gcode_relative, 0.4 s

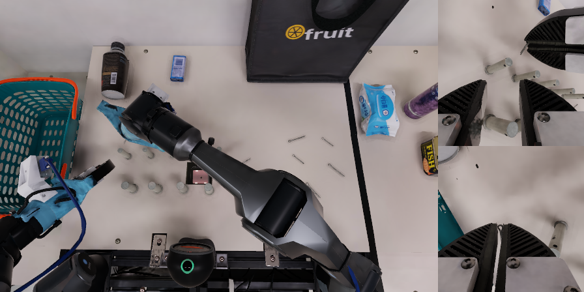R 324 205 83, 20 43 -88, -43 -77 -47, 5. L 231 254 95, 69 -35 -64, 15 -79 60, 32. Camera 107 -24 691, 29 1 -96, 1 -100 -1

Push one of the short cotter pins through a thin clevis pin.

T1 G91 G1 X0.0 Y0.3 Z-6.4 A0.0 B0.0 C0.0 S1.6
T2 G91 G1 X0.0 Y0.0 Z0.0 A0.0 B0.0 C0.0 S33.1
